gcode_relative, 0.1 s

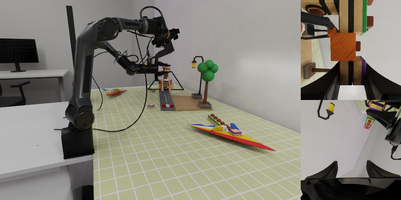R 461 12 371, 59 79 -17, -77 49 -40, 62. L 499 73 216, 99 -11 0, 0 1 100, 31. Camera 32 -842 319, 35 89 -28, 93 -36 1

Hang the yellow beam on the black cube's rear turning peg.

T1 G91 G1 X0.0 Y0.0 Z0.0 A0.0 B0.0 C0.0 S61.8
T2 G91 G1 X1.4 Y2.6 Z0.1 A-0.1 B0.0 C0.1 S0.0
